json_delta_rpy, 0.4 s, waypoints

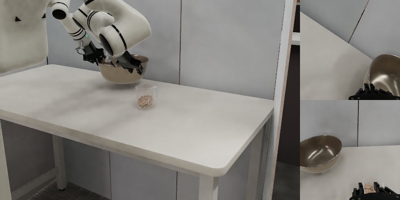R 400 -145 138, 76 4 -65, 3 -100 -3, 31. L 542 132 104, 67 5 -74, 43 -84 33, 7. Camera -605 -820 441, 81 49 -32, 52 -85 0

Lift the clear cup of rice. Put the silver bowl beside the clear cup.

{"right": {"position": {"x": -51.9, "y": -12.0, "z": -27.3}, "rotation": {"roll": -2.0, "pitch": 4.8, "yaw": 5.5}, "grip": 0.54}, "left": {"position": {"x": 0.0, "y": 0.1, "z": 0.0}, "rotation": {"roll": 0.0, "pitch": -0.1, "yaw": 0.1}, "grip": 0.00}}
